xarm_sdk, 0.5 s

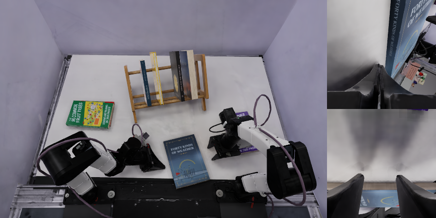R 170 -211 22, -3 9 -100, -97 -24 1, 50. L 118 12 11, 19 -80 -56, 14 -55 83, 0. Camera -157 14 953, 51 -1 -86, -1 -100 0
right.set_servo_cartesian([169.7, -211.5, 21.9, 179.4, 5.6, -76.3])
right.set_gripper_position(465)
left.set_servo_cartesian([118.4, 12.4, 10.9, 124.3, 0.5, 13.9])
left.set_gripper_position(0)

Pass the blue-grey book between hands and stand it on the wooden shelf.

right.set_servo_cartesian([170.7, -211.0, 21.9, 179.6, 5.7, -76.1])
right.set_gripper_position(467)
left.set_servo_cartesian([121.9, 6.1, 11.2, 124.0, 0.1, 13.9])
